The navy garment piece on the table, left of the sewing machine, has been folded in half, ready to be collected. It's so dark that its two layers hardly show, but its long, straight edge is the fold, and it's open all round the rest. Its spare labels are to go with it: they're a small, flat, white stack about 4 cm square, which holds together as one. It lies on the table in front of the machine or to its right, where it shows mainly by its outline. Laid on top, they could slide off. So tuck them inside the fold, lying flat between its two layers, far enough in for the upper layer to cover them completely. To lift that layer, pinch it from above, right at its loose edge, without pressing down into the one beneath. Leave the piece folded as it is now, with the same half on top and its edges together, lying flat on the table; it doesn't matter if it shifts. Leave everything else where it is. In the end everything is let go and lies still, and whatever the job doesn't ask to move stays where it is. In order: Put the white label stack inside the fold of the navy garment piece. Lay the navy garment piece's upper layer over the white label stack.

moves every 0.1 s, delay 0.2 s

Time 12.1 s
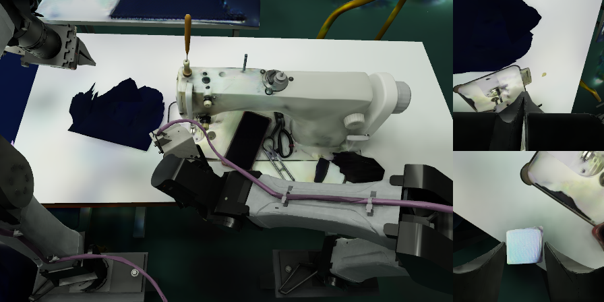C564 R485656310460569560582497558043 L433629362502592540511460591000

R495489502502500503490 L499504482499502498500
R498493501 L499503484
R498494501 L499504486500502498500
R498494501 L500505487
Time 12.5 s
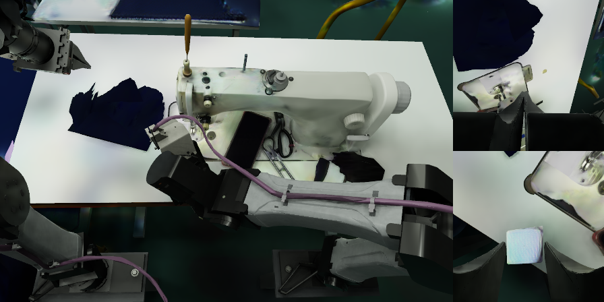C564 R483654311459567561582498557043 L432628358503590543511457590000

R499495501 L500505487
R500496501 L500505487499502498500
R500497500 L501506489
L502507491
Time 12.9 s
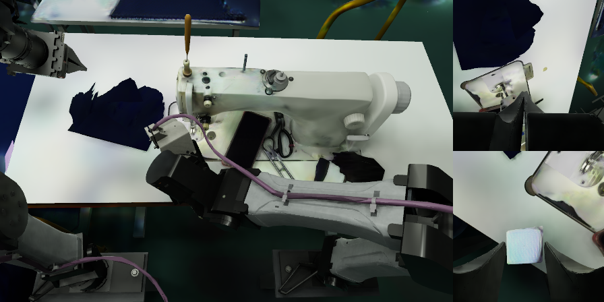C564 R482653311458567562582499557043 L431626356503589544511455589000

L502508494
L502510494497501499500
L502510494497501499500
L502509495497501499500
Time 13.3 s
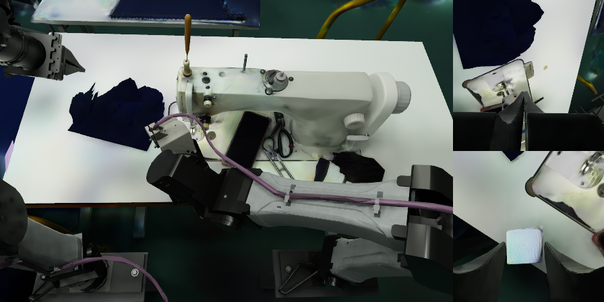C564 R482652311458566562582499557043 L431625354504589545511455588000

L501507496
L501504498
L501503498
hold
